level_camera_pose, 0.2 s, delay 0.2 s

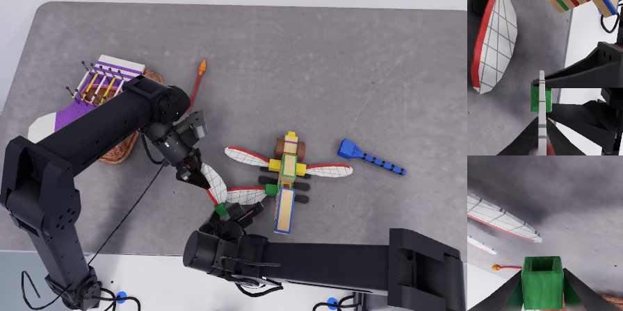R -26 755 195, -17 68 72, -81 32 -49, 26. L -59 708 237, 56 65 -51, 14 -68 -72, 3. Camera 824, 0 92 39, 100 0 0
R494689299483568572419532451026 L485677309556565449514432428003

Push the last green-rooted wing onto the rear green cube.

R494688298483568572419532451038 L486676309558563449513431429000
